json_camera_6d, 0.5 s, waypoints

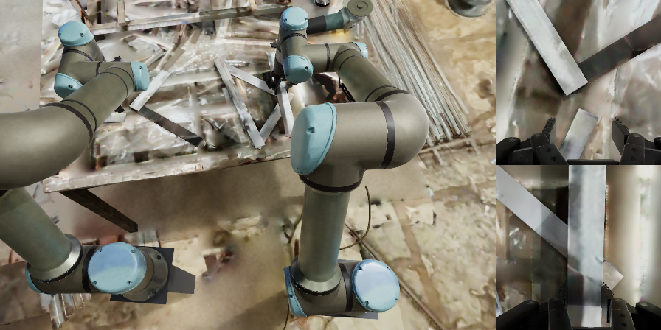R 119 -269 1142, -1 39 92, 99 -15 8, 38. L -448 -213 1096, -2 39 92, 46 82 -34, 65. Camera 1017, 1 -39 -92
{"right": {"position": [0.119, -0.269, 1.142], "rotation": [-0.167, -0.908, 0.384, 0.986, -0.148, 0.077], "gripper": 0.038}, "left": {"position": [-0.448, -0.213, 1.096], "rotation": [0.886, -0.421, 0.193, 0.463, 0.819, -0.338], "gripper": 0.065}}

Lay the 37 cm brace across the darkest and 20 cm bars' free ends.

{"right": {"position": [-0.033, -0.259, 1.135], "rotation": [-0.293, -0.882, 0.368, 0.956, -0.266, 0.124], "gripper": 0.000}, "left": {"position": [-0.556, -0.199, 1.089], "rotation": [0.997, -0.061, 0.038, 0.070, 0.920, -0.385], "gripper": 0.064}}
